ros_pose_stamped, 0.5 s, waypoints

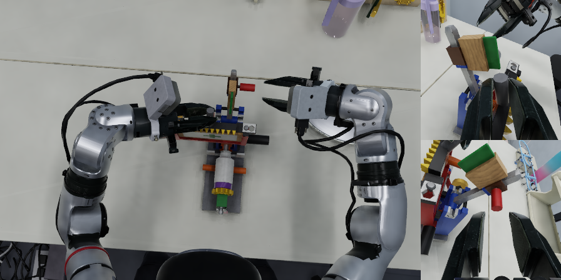R 377 -83 205, 28 88 -39, 86 -4 51, 25. L 330 15 202, 23 -95 -22, -93 -29 24, 15. Camera 68 2 925, 29 1 -96, 5 -100 0
right_pose: {position: {x: 0.3772, y: -0.0834, z: 0.2052}, orientation: {x: -0.499, y: -0.667, z: -0.521, w: 0.183}}
right_gripper: {position: 0.0247}
left_pose: {position: {x: 0.3303, y: 0.0154, z: 0.2018}, orientation: {x: 0.670, y: -0.403, z: 0.441, w: 0.441}}
left_gripper: {position: 0.0146}

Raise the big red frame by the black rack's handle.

right_pose: {position: {x: 0.3772, y: -0.0833, z: 0.2051}, orientation: {x: -0.499, y: -0.668, z: -0.521, w: 0.184}}
right_gripper: {position: 0.0256}
left_pose: {position: {x: 0.3303, y: 0.0159, z: 0.2007}, orientation: {x: 0.672, y: -0.401, z: 0.438, w: 0.443}}
left_gripper: {position: 0.0277}
